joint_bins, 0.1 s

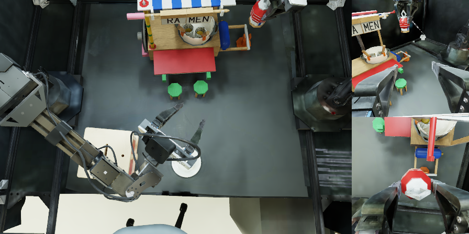R joints -44 -13 9 15 82 -51, 183 -192 279, -6 32 -95, 99 15 -1, 47. L joints -40 23 2 85 90 -115, -107 -4 267, 79 -61 -7, -61 -79 0, 56. Camera -239 26 818, 22 1 -97, 2 -100 -1

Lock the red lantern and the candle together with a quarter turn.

129 130 125 127 128 133 158 128 128 128 128 128 128 242
